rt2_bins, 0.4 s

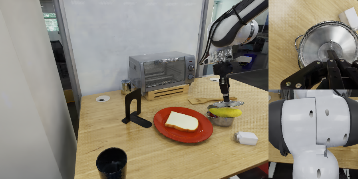R 425 -156 117, -36 15 -92, -14 97 21, 3. Camera 306 533 433, 66 -63 -41, -70 -72 -3

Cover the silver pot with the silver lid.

0 128 128 127 128 129 128 255
